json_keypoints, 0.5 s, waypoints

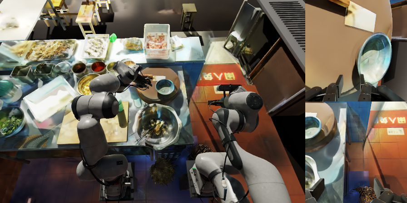R 347 -362 391, 48 1 -88, -2 -100 -2, 89. L 648 56 168, 2 -64 -76, 8 -76 64, 35. Camera -122 49 1249, 50 -1 -87, -3 -100 0
{"right": {"points": [289.9, -363.0, 496.3, 348.2, -307.5, 391.9, 346.2, -416.6, 389.8]}, "left": {"points": [645.8, 132.8, 259.9, 650.3, 34.5, 185.8, 645.8, 76.6, 150.3]}}

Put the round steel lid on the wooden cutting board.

{"left": {"points": [652.0, 116.8, 254.4, 660.4, 17.5, 181.9, 657.0, 59.8, 145.2]}}
